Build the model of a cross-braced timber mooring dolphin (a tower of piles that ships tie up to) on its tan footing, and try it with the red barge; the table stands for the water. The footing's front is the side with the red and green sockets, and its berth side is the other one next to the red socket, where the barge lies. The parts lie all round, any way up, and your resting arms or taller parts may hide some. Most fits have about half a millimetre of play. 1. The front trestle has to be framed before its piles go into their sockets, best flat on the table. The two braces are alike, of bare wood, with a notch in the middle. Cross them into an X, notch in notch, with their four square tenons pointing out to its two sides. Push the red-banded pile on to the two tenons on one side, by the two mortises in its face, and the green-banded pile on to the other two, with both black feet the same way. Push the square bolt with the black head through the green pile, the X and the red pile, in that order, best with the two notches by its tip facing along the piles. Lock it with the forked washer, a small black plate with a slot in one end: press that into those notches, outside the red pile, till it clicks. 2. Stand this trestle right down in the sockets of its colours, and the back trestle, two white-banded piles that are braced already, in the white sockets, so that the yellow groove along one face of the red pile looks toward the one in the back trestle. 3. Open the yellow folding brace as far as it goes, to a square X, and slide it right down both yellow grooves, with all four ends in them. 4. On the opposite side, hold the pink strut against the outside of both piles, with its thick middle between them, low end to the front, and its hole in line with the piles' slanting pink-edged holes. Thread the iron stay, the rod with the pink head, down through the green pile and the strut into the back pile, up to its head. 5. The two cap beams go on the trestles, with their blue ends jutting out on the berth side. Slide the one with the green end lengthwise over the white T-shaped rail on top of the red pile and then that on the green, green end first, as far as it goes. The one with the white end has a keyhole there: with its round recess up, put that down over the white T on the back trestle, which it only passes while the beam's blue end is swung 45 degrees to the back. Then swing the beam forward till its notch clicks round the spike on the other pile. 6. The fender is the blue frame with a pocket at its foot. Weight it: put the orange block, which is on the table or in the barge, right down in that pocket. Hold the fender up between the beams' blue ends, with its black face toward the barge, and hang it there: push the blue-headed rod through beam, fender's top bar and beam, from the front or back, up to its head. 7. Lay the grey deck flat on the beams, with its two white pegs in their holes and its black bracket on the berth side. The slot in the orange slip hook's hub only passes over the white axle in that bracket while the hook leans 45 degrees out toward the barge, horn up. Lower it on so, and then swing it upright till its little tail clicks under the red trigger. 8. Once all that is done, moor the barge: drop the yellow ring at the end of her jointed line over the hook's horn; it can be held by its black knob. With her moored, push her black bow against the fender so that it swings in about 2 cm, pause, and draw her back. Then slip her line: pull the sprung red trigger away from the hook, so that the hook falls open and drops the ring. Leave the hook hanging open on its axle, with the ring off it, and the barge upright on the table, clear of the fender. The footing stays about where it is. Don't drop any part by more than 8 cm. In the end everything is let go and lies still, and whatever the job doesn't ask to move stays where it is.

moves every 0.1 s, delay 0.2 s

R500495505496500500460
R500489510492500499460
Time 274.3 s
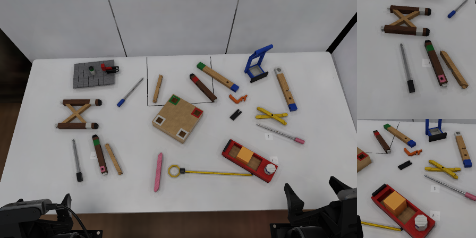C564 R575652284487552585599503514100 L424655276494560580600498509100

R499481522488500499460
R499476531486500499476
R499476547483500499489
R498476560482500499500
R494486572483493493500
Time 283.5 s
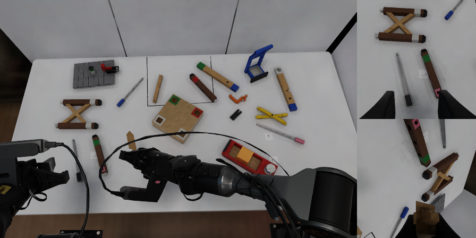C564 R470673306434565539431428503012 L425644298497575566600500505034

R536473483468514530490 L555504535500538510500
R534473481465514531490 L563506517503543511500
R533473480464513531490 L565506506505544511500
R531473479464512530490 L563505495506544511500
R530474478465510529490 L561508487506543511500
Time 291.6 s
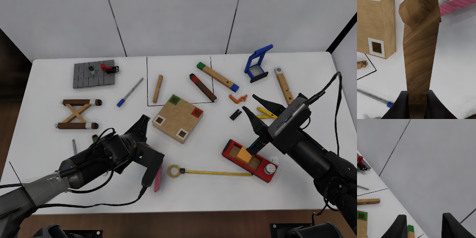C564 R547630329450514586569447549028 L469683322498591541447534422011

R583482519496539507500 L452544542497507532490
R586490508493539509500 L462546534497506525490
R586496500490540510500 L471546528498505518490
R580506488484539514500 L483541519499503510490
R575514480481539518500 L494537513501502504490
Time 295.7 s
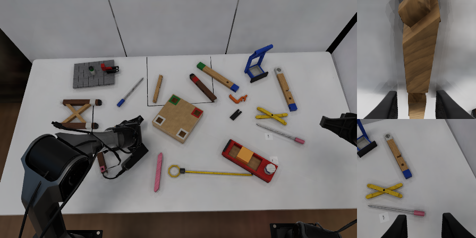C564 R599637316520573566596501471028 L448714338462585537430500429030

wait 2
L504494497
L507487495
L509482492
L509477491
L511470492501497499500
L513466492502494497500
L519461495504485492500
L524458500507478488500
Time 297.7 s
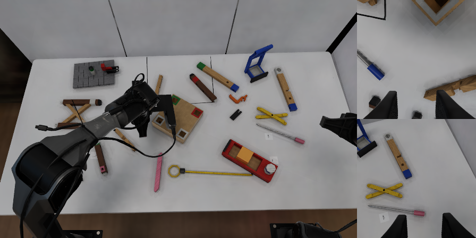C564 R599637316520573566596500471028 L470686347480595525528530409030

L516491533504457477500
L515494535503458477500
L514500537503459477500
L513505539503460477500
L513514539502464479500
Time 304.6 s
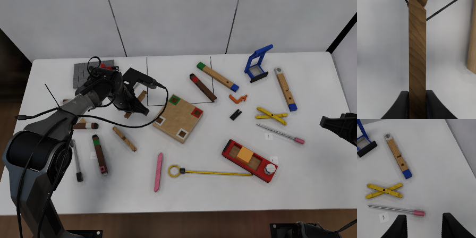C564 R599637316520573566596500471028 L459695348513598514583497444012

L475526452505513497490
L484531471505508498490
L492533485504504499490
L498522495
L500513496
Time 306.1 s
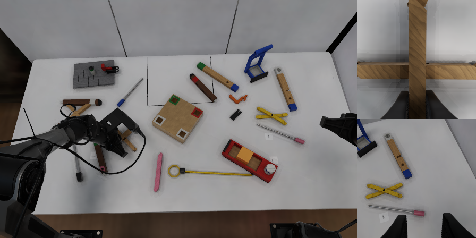C564 R599637316520573566596500471028 L450709330518597518571499430012

hold
L501502500
L501505501
L501505501
L500506502
L500507503
L500506503
L500507503
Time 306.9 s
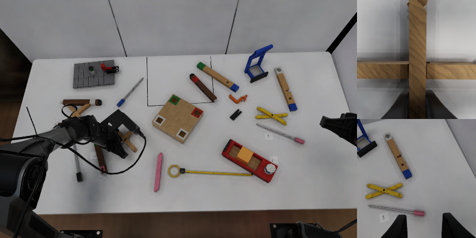C564 R599637316520573566596500471028 L450711330518597515571498430012

L499509502
L500500500500500500490
L500500500
L500498501
L500497503
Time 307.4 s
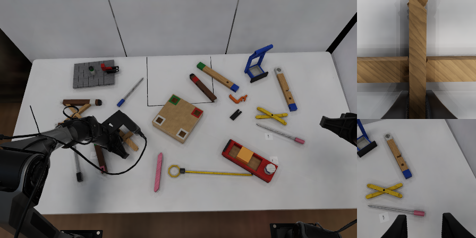C564 R599637316520573566596500471028 L450712330519597516571498430012

L500497503
L501497503
L501497503
L500497503
L500498503
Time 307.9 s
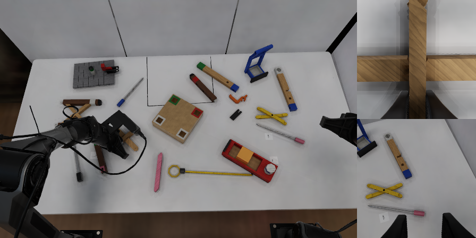C564 R599637316520573566596500471028 L450712330519597516571498430012

L500498503
L500498503
L500499502
L500499502
hold
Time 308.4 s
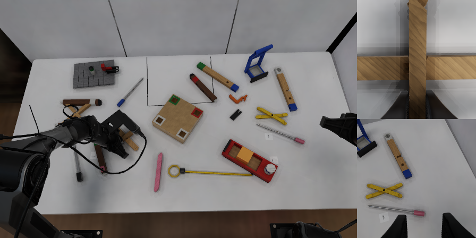C564 R599637316520573566596500471028 L450712330519597516571498430012

L501495503503500500490
L503492505504500500490
L502493505504500500490
L502496503
L502498502
L502499502
L501499502
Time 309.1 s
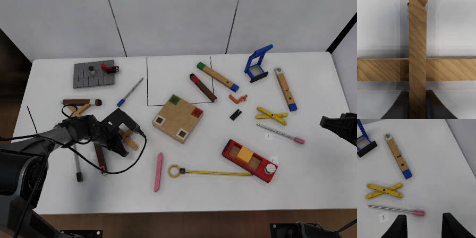C564 R599637316520573566596500471028 L450710331519596518571499430012

hold
hold
hold
hold
L500501498
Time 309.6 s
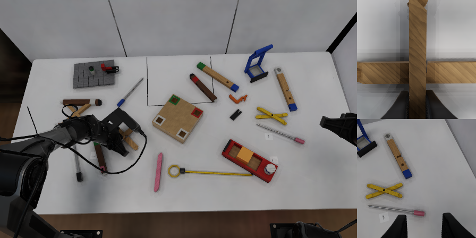C564 R599637316520573566596500471028 L451710332519596520571501430012

L500501498
L500501498
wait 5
L500500500499500500490
L501499500
L501502500
L501505500
L500506500
L500509500
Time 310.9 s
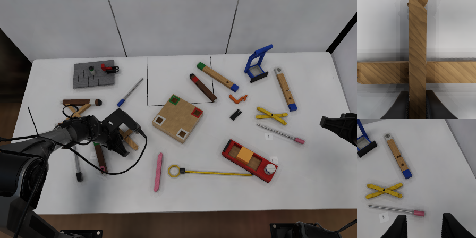C564 R599637316520573566596500471028 L451710332519596520571501429012

L500511500498499500490
L500500500500500500490
L500500500
hold
hold
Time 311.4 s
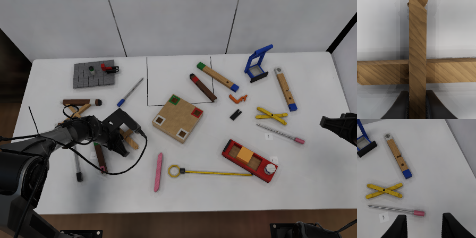C564 R599637316520573566596500471028 L451711332519596520570501429012

L500499499
L501497499498499500490
L502498498497498500490
L502498497496497500490
L502497499498498499490
L501497501
L501497502
L501498503
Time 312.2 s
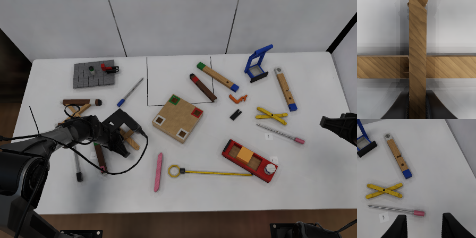C564 R599637316520573566596500471028 L451711331518597517572499430012

L501498503
L501498503
L500499502
hold
hold
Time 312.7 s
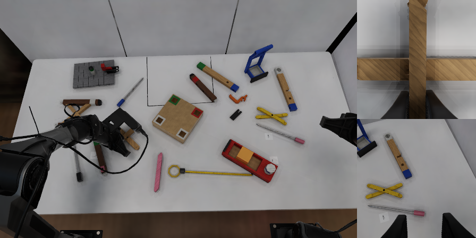C564 R599637316520573566596500471028 L451710331519597518572499431012

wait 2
L500503499500499501490
L499506499
L499506498
L499508498
L499510498
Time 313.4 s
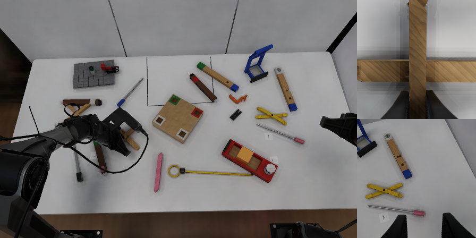C564 R599637316520573566596500471028 L452710332519597518572499431012

L499512498
L499514497
L498514495
L500500500500500500490
L500500500
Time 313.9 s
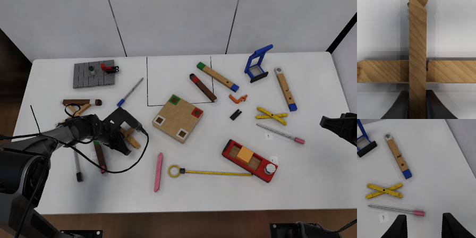C564 R599637316520573566596500471028 L452711333519596520573500431012

L500502499
hold
hold
L499502499
L499502499
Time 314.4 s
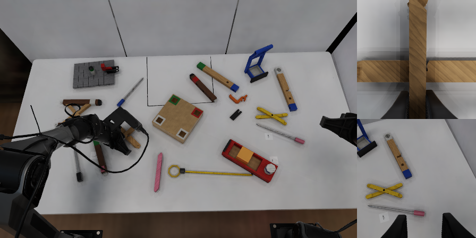C564 R599637316520573566596500471028 L452710333519596520572500431012

L500500498
L501498498499501501490
L502498497498501502490
L504498496497501502490
L504499497
L503499498
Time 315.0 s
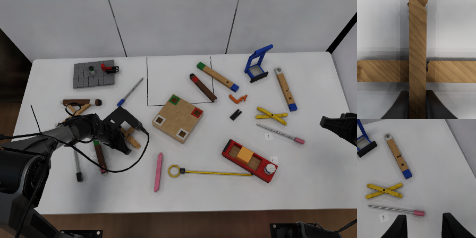C564 R599637316520573566596500471028 L452710333518597519573500432012

L502500499
hold
hold
hold
hold
hold
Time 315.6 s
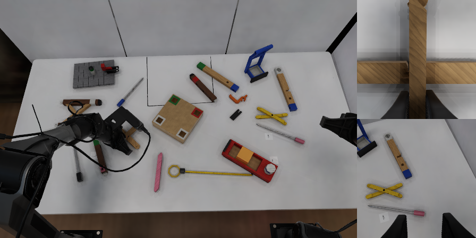C564 R599637316520573566596500471028 L453710332517597517572499431012

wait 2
L500502499
L501505499501500499490
L501508499
L500510499
L499512498
L500500500
L500500500500500500490
